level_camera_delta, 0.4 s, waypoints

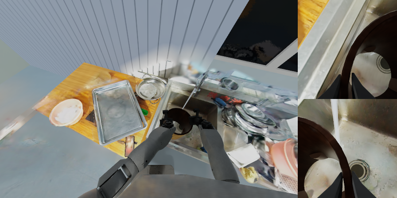R 378 881 376, -15 74 66, 99 10 11, 13. L 147 876 348, 2 81 58, 99 -8 8, 15. Base. Camera 1201, 1 84 55, 100 -1 0

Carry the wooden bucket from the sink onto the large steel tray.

R505494503502501499487 L498495503502498500485 B500500500
